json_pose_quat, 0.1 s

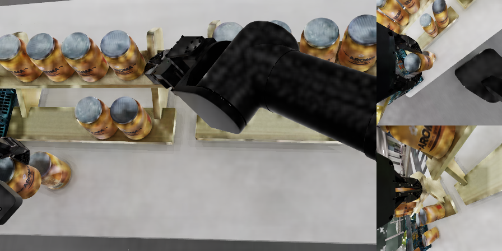R 554 22 153, 44 58 -69, -80 60 0, 0. L 336 275 180, 9 13 -99, -79 62 1, 65. Camera 158 -192 853, 35 19 -92, 4 -98 -19
{"right": {"position": [0.554, 0.022, 0.153], "rotation": [0.353, -0.411, 0.822, 0.176], "gripper": 0.000}, "left": {"position": [0.336, 0.275, 0.180], "rotation": [0.072, -0.436, 0.896, 0.040], "gripper": 0.065}}

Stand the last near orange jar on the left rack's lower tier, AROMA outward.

{"right": {"position": [0.547, 0.019, 0.143], "rotation": [0.340, -0.414, 0.827, 0.172]}, "left": {"position": [0.355, 0.273, 0.182], "rotation": [0.079, -0.360, 0.929, 0.032], "gripper": 0.052}}
